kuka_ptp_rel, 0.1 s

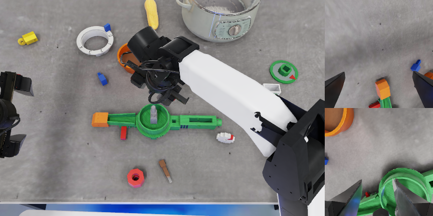R joints 44 120 107 -55 5 71, 368 29 105, 29 18 -94, -44 -85 -30, 38. L joints 0 62 57 -57 2 -82, 259 302 160, 42 -1 -91, 90 -12 42, 87. Camera 4 -1 706, 46 0 -89, 3 -100 2

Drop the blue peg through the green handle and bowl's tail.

R: PTP_REL {A1 0.69, A2 1.03, A3 1.13, A4 1.19, A5 0.82, A6 -3.17}
R: GRIP(33.2)
L: PTP_REL {A1 0.05, A2 0.00, A3 -0.04, A4 0.02, A5 0.02, A6 0.03}
L: GRIP(88.4)
